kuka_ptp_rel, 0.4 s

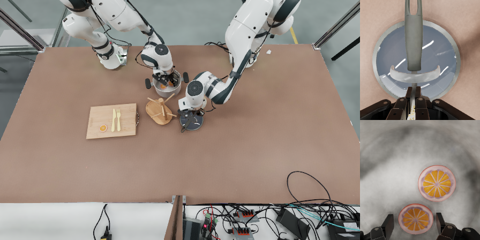R joints 40 25 22 -136 -9 160 108, 190 -55 16, -10 7 -99, -61 -79 0, 69. L joints -40 35 -3 -104 4 132 -10, 458 112 57, -8 7 -99, -57 -82 -1, 9. Camera 828 27 939, -34 -2 -94, 0 100 -2

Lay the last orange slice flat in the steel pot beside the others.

R: PTP_REL {A1 -7.37, A2 -10.53, A3 6.79, A4 -2.27, A5 7.49, A6 -7.98, A7 -6.42}
R: GRIP(67.9)
L: GRIP(0.0)
